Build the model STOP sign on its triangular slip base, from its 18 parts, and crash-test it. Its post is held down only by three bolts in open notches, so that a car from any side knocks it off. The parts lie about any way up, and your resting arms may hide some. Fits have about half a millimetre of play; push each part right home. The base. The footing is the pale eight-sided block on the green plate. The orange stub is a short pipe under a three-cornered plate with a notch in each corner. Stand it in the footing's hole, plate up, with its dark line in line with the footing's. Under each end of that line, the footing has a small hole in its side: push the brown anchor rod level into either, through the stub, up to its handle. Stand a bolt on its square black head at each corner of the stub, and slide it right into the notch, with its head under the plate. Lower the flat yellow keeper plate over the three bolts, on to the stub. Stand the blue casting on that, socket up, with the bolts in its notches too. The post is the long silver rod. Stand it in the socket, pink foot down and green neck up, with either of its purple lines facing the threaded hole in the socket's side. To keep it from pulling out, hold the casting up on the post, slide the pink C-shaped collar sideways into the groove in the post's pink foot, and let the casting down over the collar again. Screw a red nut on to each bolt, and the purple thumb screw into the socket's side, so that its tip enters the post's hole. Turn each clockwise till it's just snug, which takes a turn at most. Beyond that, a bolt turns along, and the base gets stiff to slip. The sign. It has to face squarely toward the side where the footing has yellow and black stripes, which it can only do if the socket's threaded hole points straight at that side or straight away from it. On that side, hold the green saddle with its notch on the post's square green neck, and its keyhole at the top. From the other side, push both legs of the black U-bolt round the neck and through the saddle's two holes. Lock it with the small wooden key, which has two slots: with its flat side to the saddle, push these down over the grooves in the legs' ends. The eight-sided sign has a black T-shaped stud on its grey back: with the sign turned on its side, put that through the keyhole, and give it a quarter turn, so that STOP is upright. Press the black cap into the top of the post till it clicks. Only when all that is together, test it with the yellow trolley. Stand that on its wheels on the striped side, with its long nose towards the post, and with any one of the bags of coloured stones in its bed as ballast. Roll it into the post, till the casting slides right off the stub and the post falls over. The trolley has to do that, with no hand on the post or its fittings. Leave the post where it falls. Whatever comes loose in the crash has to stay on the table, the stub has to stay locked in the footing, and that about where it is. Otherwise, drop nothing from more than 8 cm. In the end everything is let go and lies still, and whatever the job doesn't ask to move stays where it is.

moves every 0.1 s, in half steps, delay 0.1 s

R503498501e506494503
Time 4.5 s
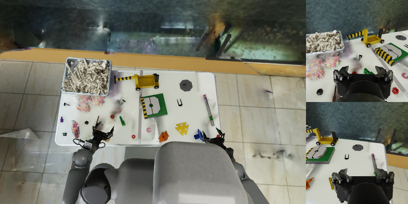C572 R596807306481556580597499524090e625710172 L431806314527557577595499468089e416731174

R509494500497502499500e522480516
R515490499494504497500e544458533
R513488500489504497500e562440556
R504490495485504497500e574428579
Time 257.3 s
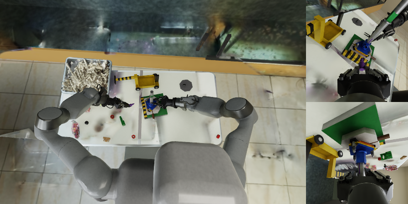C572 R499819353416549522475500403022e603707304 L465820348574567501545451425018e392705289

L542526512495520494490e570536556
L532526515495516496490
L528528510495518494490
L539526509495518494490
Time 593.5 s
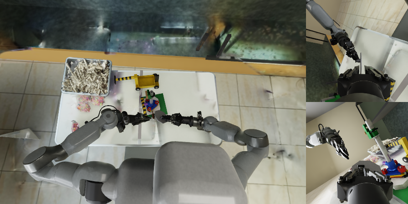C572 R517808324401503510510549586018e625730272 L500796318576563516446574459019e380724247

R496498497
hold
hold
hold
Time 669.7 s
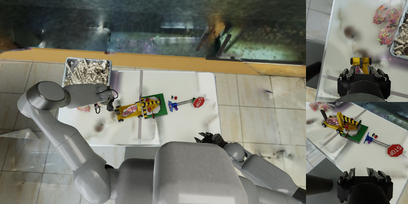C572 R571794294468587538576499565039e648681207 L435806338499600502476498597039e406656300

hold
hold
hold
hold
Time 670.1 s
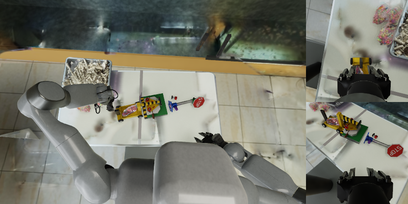C572 R571794294468587538576499565039e648681207 L435806338499600502476498597039e406656300

hold
hold
hold
hold
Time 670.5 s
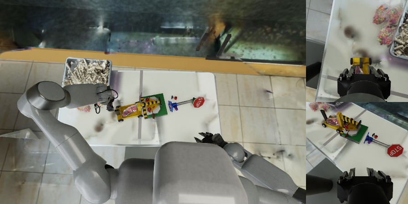C572 R571794294468587538576499565039e648681207 L435806338499600502476498597039e406656300

done
